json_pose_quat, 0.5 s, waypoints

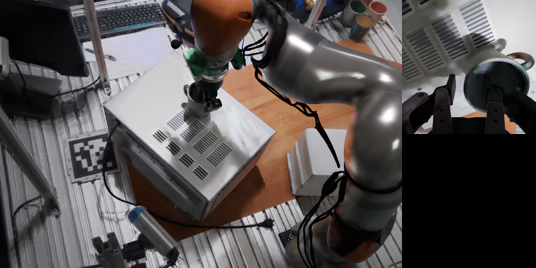R 469 261 353, 0 0 -100, 100 3 0, 40. Camera -66 575 1330, 40 -24 -88, -35 -93 9
{"arm": {"position": [0.469, 0.261, 0.353], "rotation": [0.001, 0.697, 0.717, 0.000], "gripper": 0.040}}

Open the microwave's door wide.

{"arm": {"position": [0.477, 0.258, 0.402], "rotation": [-0.002, 0.688, 0.725, 0.002]}}
